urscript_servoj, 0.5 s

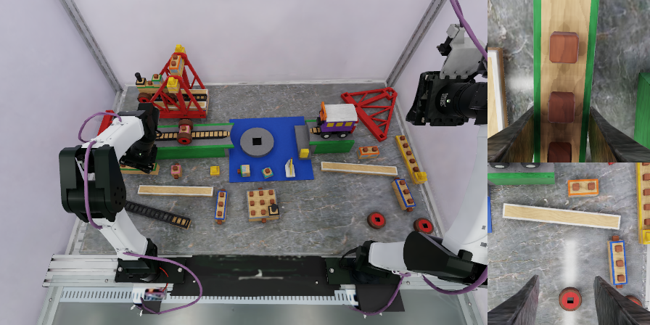R joints -16 79 115 -82 -10 -11, 274 -361 375, 70 -1 -71, -1 -100 0, 36. L joints 1 104 72 -58 -29 -88, 320 364 59, -1 49 -87, 100 -1 -2, 32. Camera -110 4 850, 49 3 -87, 1 -100 -3
servoj([-0.2833, 1.3833, 2.0009, -1.4269, -0.1753, -0.1933]) # right
rq_move(148) # right
servoj([0.0218, 1.8068, 1.2585, -1.0204, -0.5084, -1.5374]) # left
rq_move(161) # left

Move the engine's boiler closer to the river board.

rq_move(149) # right
servoj([0.0048, 1.8371, 1.2270, -0.9597, -0.5168, -1.5728]) # left
rq_move(204) # left
